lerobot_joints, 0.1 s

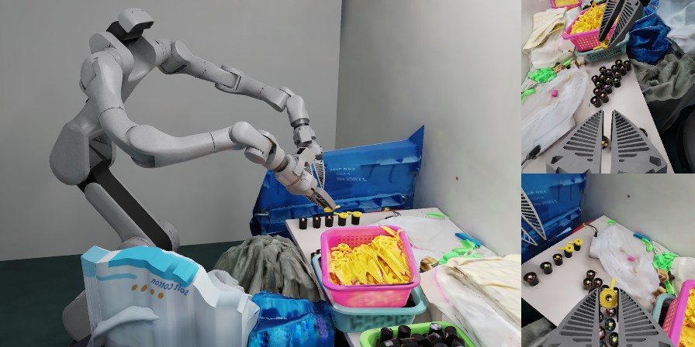R joints -6 -33 -50 -89 17 -44 31, 687 -2 179, 50 52 -70, 85 -47 25, 30. L joints 17 64 46 -97 -25 21 -41, 607 188 159, 43 -54 -72, -89 -38 -25, 14. Camera 1068 -1665 907, -32 88 -34, 94 34 0
{"right_j1.pos": -5.7, "right_j2.pos": -33.0, "right_j3.pos": -50.4, "right_j4.pos": -89.0, "right_j5.pos": 17.4, "right_j6.pos": -43.9, "right_j7.pos": 30.9, "right_grip.pos": 25, "left_j1.pos": 16.7, "left_j2.pos": 64.2, "left_j3.pos": 46.0, "left_j4.pos": -97.1, "left_j5.pos": -25.2, "left_j6.pos": 21.1, "left_j7.pos": -41.3, "left_grip.pos": 11}

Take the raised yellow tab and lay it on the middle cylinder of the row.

{"right_j1.pos": -4.4, "right_j2.pos": -34.5, "right_j3.pos": -54.4, "right_j4.pos": -89.0, "right_j5.pos": 14.5, "right_j6.pos": -36.5, "right_j7.pos": 35.4, "right_grip.pos": 16, "left_j1.pos": 13.3, "left_j2.pos": 62.3, "left_j3.pos": 48.1, "left_j4.pos": -90.8, "left_j5.pos": -20.0, "left_j6.pos": 10.1, "left_j7.pos": -48.3, "left_grip.pos": 12}
